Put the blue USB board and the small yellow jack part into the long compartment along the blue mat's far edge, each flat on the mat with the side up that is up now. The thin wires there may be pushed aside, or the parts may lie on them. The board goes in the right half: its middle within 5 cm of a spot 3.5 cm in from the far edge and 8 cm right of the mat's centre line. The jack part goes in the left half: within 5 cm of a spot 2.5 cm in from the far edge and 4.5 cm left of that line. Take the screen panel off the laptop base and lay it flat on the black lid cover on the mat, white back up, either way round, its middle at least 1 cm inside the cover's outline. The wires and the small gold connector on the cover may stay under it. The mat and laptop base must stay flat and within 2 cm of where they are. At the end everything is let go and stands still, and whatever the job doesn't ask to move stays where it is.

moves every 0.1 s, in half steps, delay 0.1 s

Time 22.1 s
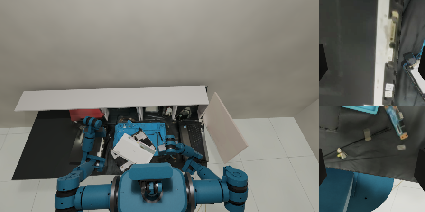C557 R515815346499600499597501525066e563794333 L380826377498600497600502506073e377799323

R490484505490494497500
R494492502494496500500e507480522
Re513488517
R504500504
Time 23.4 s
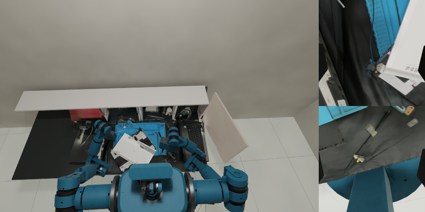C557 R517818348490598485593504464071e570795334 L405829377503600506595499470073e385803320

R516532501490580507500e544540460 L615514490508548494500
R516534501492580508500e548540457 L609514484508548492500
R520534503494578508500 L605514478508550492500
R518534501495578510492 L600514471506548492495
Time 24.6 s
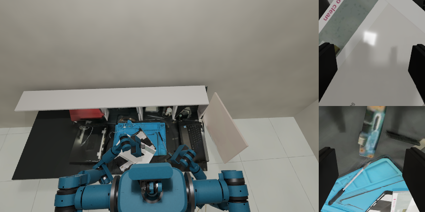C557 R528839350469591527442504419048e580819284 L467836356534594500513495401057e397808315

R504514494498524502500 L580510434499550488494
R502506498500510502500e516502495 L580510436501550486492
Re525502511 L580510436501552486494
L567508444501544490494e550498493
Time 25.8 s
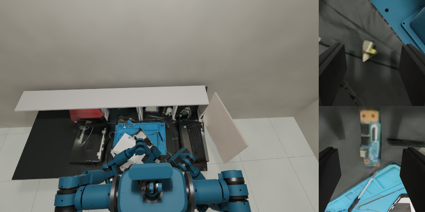C557 R529842349472590533426502433044e582819277 L499840329541587472444500417042e412807314

R494502506 L504510498
R487506513 L510522495
R479512525 L517536491
R470516534 L521548489
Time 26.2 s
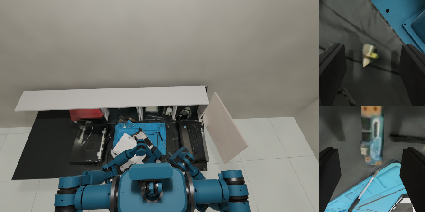C557 R528843350473590533426502433044e582819278 L500842329542586472444500417042e412807314

R479524523 L510534493e520512471
R491532510e524502505 L500518496e517510475
R498526502e528502506 L502508498
R504516500
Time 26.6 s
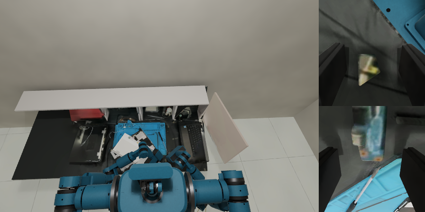C557 R522848356472590533426501433044e582819282 L503850327541587471443500418042e414810309

R502508500
hold
hold
hold
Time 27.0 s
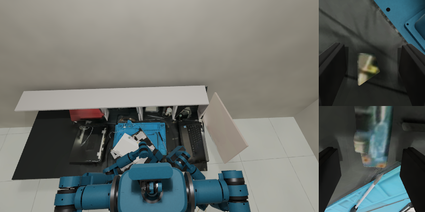C557 R523849356472590533426502433044e583819282 L503850327541587471443500418042e414810308

L500502500
L500504500
hold
L500504500
L500504500e511502491
Le513502489
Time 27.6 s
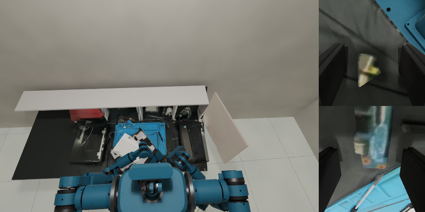C557 R523849356472590533426502433044e584819282 L503851327541587471443500418042e414810308

L500500500
hold
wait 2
R500502500
R500504500
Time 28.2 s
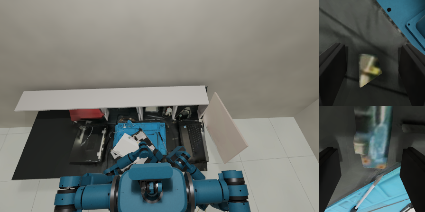C557 R523849356472590533426502433044e584819282 L504851327542586471443500418041e416810307

hold
R500504500
R500504500
R500504498e516500509
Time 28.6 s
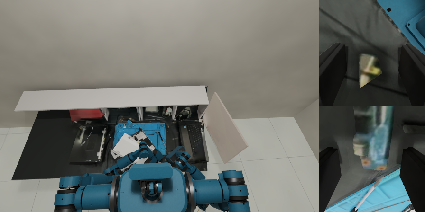C557 R523850356472590533426502433044e584819282 L504851327542586471443500418041e416810307

R500504500e518500509
R502504502
R500500500
R500500500
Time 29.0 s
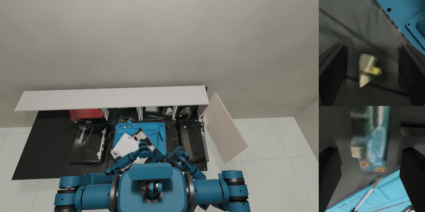C557 R523850356472590533425501433044e586819283 L504851327542586471443500418041e416810307

R502496502
hold
R500502500500502500483 L500500500500500500480
R500502500500502500483 L500502500500500500480
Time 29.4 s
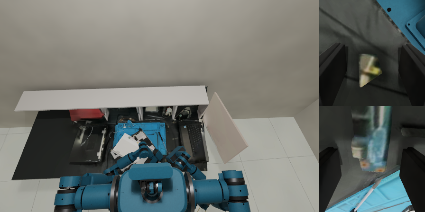C557 R523850356472590533426501433039e586819283 L504851327542586471443500418035e416810307

R500502500500500500482 L500502500500500500481
R500502500500500500487 L500500500500500500487
R500500500500500500494 L500500500500500500494
R500500500500500500494 L500500500500500500494
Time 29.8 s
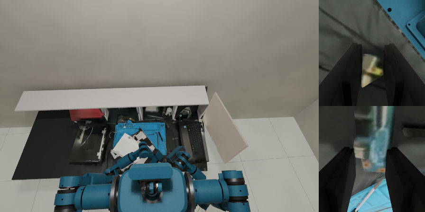C557 R523850356472590533426501433022e586819283 L504851327542586472443500418017e416810307

R500500500500500500494 L500500500500500500494
R500500500500500500504 L500500500500500500504
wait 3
L500488500
L500474500
L491460516500494500500
L484448531500486500500
R500488500 L467464556500478500500
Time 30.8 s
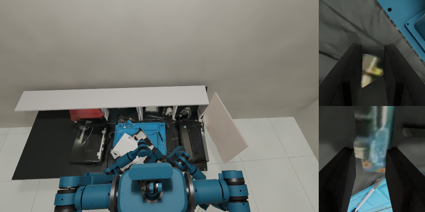C557 R523850356472590533426501433022e586819283 L502846329541587473445500416017e416810308

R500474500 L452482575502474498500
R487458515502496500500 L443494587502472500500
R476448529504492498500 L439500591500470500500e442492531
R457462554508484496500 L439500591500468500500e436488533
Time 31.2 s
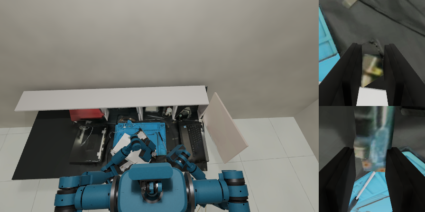C557 R522844358472590533427502432022e583818289 L492841346547587482465500406015e409809312

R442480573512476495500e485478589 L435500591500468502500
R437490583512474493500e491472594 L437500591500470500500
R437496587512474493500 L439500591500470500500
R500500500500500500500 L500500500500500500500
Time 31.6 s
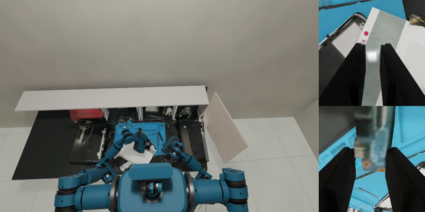C557 R510841373470589535440511421022e579814305 L478841366549587494488500401011e400807317

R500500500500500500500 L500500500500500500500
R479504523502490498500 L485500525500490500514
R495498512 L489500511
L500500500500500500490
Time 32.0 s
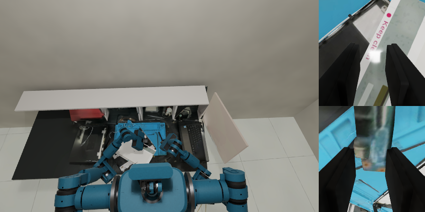C557 R508840376469588535443513419022e578812309 L475841369549587496493500400020e398806317

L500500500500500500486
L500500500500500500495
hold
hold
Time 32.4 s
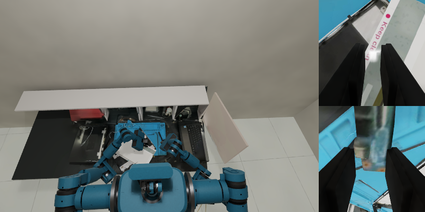C557 R508840376469588535443513419022e578812310 L475841369549587496493500400012e398806317

R489500515502496500500
R480498531504492498500
R465496558506486494500
R451498581510480495500e490456580 Le483494511
R447494589510478495500e487450583 Le479492513
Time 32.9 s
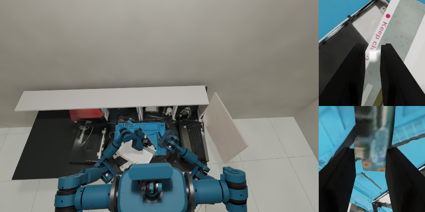C557 R501841385468588535451516415022e576808317 L476841369550587496493500400012e398806317

R449496591510478493500
R439494587512476493500
R434494581512474493500
R428496574514470495500e465434560
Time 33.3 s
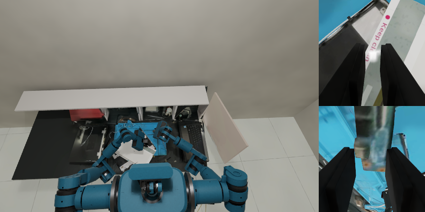C557 R489841404466587536469526409022e570796333 L476841369549587496493500400012e396806318

R424496570516468495500e459430556
R451510553512480495500 L507498490500504502500e489492513
R468522532506490498500 L513494481500508504500e493488518
R485516513 L520490465502516508513
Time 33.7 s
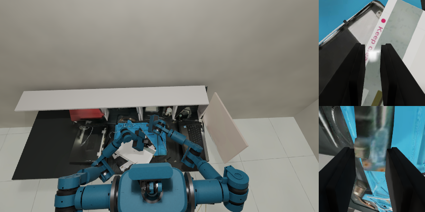C557 R476842418461584538487536407022e562785342 L477840368549587495491500400012e395805320

R496502502 L531488450503520512513
Re511486517 L537486446503522512515
Re515484519 L537484446503524512511
R506498504 L531486454503520512511
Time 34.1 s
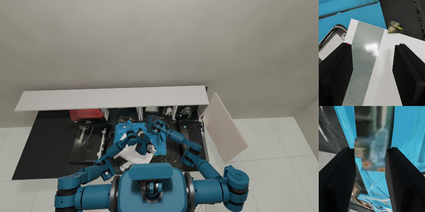C557 R473843417460584537489536407022e561783343 L483838356539591489475499403033e401802323

R504498502 L528488461503516510508
L519492473502510506505
L511494483500506502500e525504491
Re507488512 L504498492e517506489
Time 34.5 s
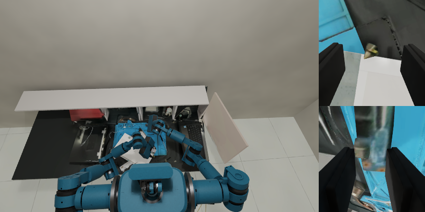C557 R474843418460584538488536408022e561782344 L488835349533594487465499406044e407800325

Re507488512 L504500498
hold
hold
hold
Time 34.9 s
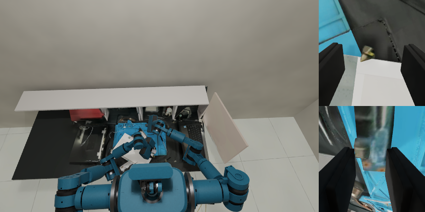C557 R474843418461584537489536407022e562781345 L489835348532594487464499407045e410801324

R498508496 L502506498502504504500
R498514494 L502510498504506508500
R500518494 L506520500507512514495
R500520496 L510530501511516521495
R500516498500500500514 L510532499511516521494e546492495
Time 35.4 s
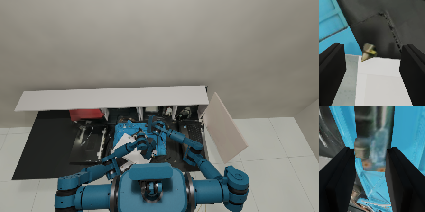C557 R474845417460584538489536407022e563782345 L489839349523597489458499409042e413799325

R500510498500500500512e505490510 L510530499509518521495e551496487
R500504498e507488512 L508528494505510512500
R504500504 L504524498
L500518500
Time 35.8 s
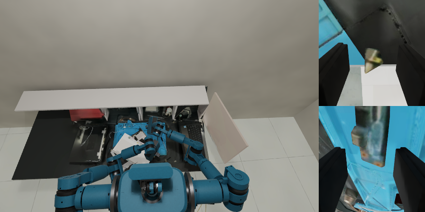C557 R473848417460584537488536407034e563781345 L491845348511599493449500414037e421798324

L500510500e513514477
L500504500e515512479
L502502496
hold
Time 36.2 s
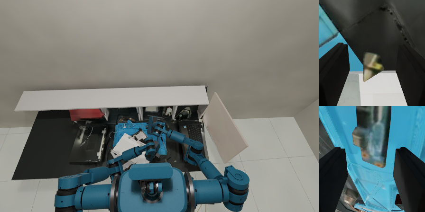C557 R474848417460584537489536407034e563781346 L491847348511599494449500414037e422800321

hold
R500488500 L500502500
R500476500 L500506500
R520466493 L498510500
R543462488 L496512500e505510482
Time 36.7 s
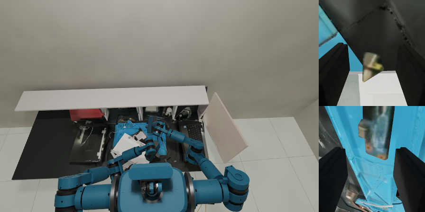C557 R474844416460584537489536407034e566781346 L491848348510599493449500414037e422800321

R559462485500500500507 L496510502e509510480
R567462482500500500507 L500508498
R563468485500500500506 L498504500
R553474489
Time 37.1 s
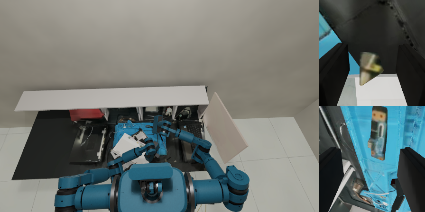C557 R486835413460584538489536407042e579783348 L490850348510599493449500414037e422802318

R534482492
R522490495
R510496497e502510492 Le509504490
Re494508494 Le509504490
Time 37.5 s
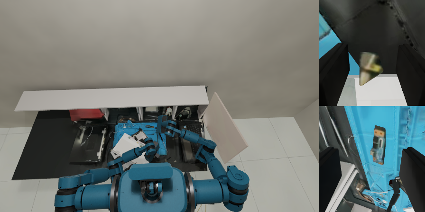C557 R494832412461584538489537408044e586784348 L490850348510599493449500414037e422802318

hold
hold
hold
hold
L502500500500500500485
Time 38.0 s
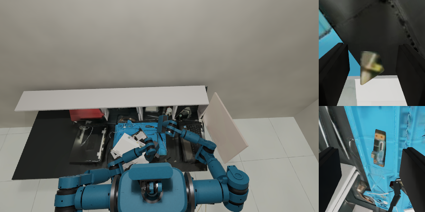C557 R494832412461584538488536408044e586785347 L490850348510599494449500414037e423802317

L500500500500500500485
L500500500500500500494
hold
hold
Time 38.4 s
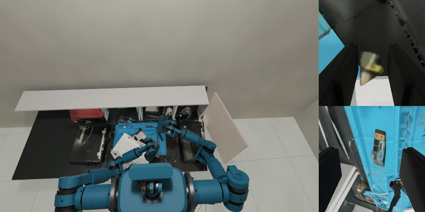C557 R494832412461584538488536408044e586785347 L490850348510599493449500414023e423802317

hold
L500500500500500500488
L500500500500500500488
L500500500500500500494
L500500500500500500494
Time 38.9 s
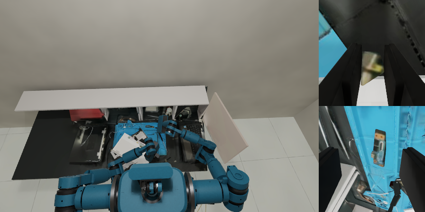C557 R494832412461584538488536408044e586785347 L490850348510599493449500414017e423802317

L500500500500500500494
L500502500500500500504
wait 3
L502490498
L502482498
L497468510498496498500
L491456520498492496500
L473464547499480488500
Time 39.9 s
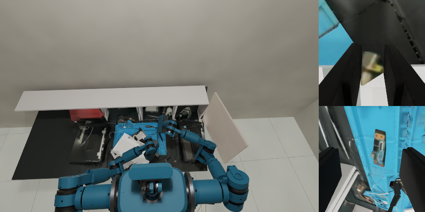C557 R494832412461584538488536408044e586785347 L489845350511599493451499413017e423801318

L456476568499468482500
L442490581501462480500
L437500589501460478500e413508517
L435502589501460478500e407504519
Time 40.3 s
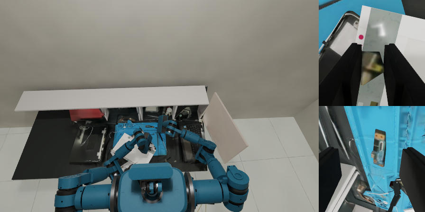C557 R494832412461584538488536408044e586785347 L482841363524597497470504405017e416802319

L429500590501462480500
L431502588501460478500
L433502590501458478500
L433502588501460478500e446502495
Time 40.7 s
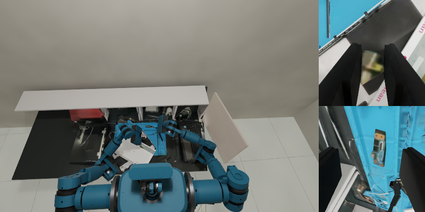C557 R494832412461584538488536408044e586785347 L468840383540591508502508400017e400804321

L435500589501460478500e448500497
L431502588501460478500
L433502588501460478500
L439504583501462480500
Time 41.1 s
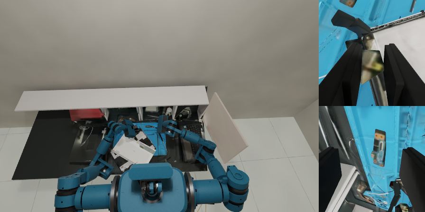C557 R494832412461584538488536408044e586785347 L452841405552582526537505407017e391805319

L450504577501466480500
L489514551501478488500
L527522525500490496500
L536518510
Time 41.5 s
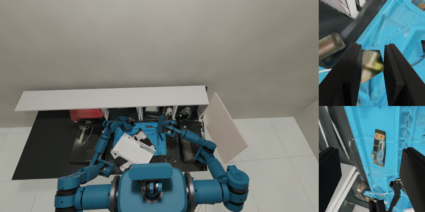C557 R494832412461584538488536408044e586785347 L446843419554575538557500418017e391805319

L526514503
L512508501e492498504
L504502500e486498503
hold
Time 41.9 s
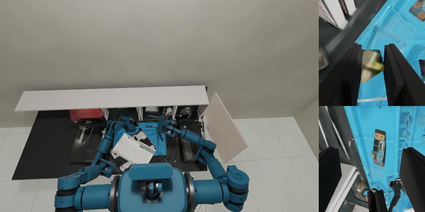C557 R494832412461584538488536408044e586785347 L450845420554575538557500418017e393804319

hold
hold
L500504498
L500510494
L500512496
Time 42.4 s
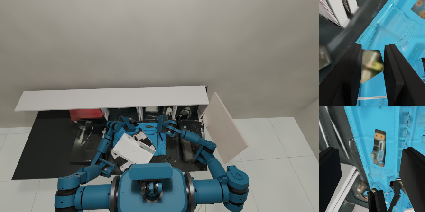C557 R494832412461584538488536408044e586785347 L450846420554575538558500418017e392804319

L500514498
L500510500500500500514
L500506500500500500511e484498503
Le484498503
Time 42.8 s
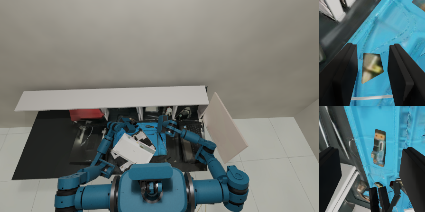C557 R494832412461584538488536408044e586785347 L450848420554575538558500418026e392805318

hold
hold
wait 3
L498492500
L498484498
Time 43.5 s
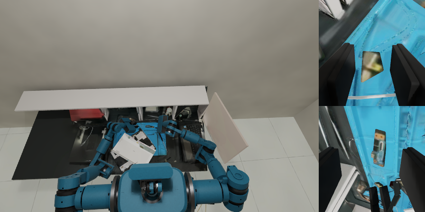C557 R494832412461584538488536408044e586785347 L450848419554575538558500418028e390805318

L490470493500500500504
L485458489
L479452487500500500512
L473450483500500500511
